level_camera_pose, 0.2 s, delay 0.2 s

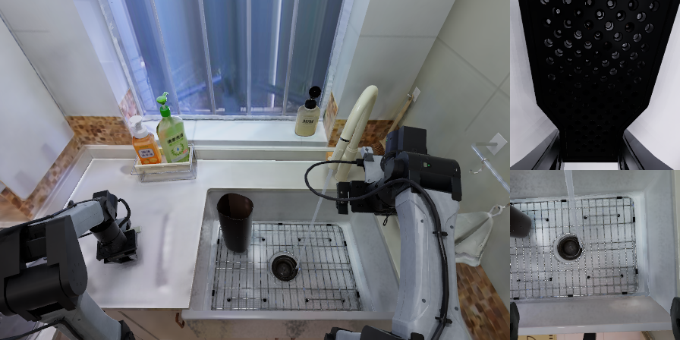R 251 499 349, -2 91 42, 100 3 -2, 98. L -382 776 337, 2 100 -5, 94 0 35, 38. Camera 801, 1 74 67, 100 -1 0
R563625337498591542600503498098 L404694334502600495594500535038

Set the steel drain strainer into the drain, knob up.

L405695334501600498594500535000
